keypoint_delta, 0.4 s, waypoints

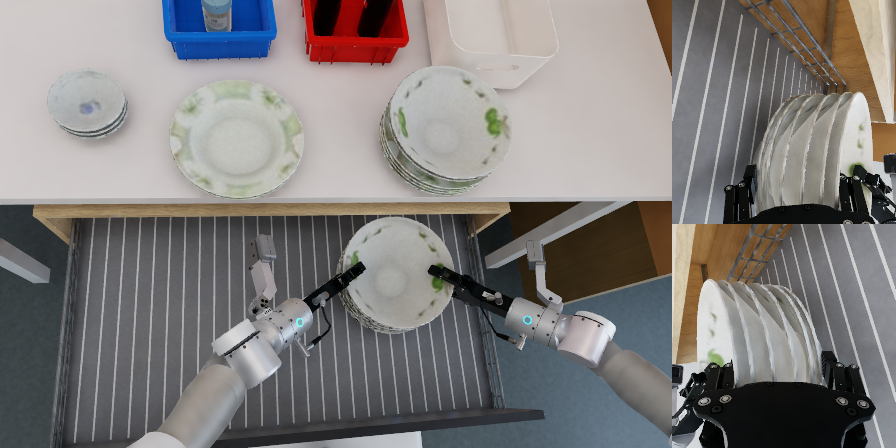R 339 842 198, -71 52 48, 51 85 -17, 64. L 166 844 197, 65 51 56, 48 -85 23, 65. Camera 728, 16 93 32, 99 -17 0

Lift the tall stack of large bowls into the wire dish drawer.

R503505500511519495492485500 L507502497493519490510485500
